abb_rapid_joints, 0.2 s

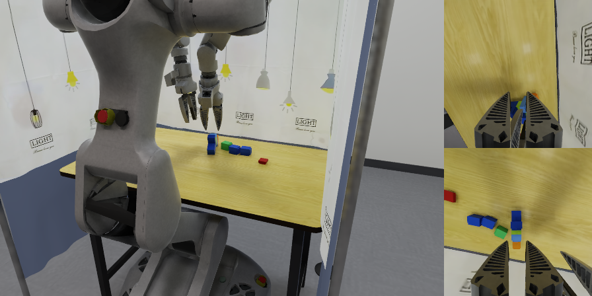R joints 36 5 -135 -65 -8 31 37, 575 79 107, 27 7 -96, -26 96 0, 46. L joints -40 27 143 -70 128 -6 58, 578 185 133, -4 -17 -98, 98 -18 -1, 43. Camera -604 -440 529, 86 35 -38, 37 -93 0
T_ROB_R: MoveAbsJ [36.0,5.1,-134.9,-65.4,-8.2,30.6,37.2], vmax, fine, tool0;
T_ROB_R: g_MoveTo 45.9;
T_ROB_L: MoveAbsJ [-40.4,27.2,142.6,-69.7,128.1,-6.5,58.2], vmax, fine, tool0;
T_ROB_L: g_MoveTo 43.1;

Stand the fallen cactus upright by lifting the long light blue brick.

T_ROB_R: MoveAbsJ [35.8,5.3,-135.1,-65.4,-8.5,30.6,37.3], vmax, fine, tool0;
T_ROB_R: g_MoveTo 46.5;
T_ROB_L: MoveAbsJ [-40.7,27.5,142.6,-70.1,128.0,-6.8,58.0], vmax, fine, tool0;
T_ROB_L: g_MoveTo 45.0;
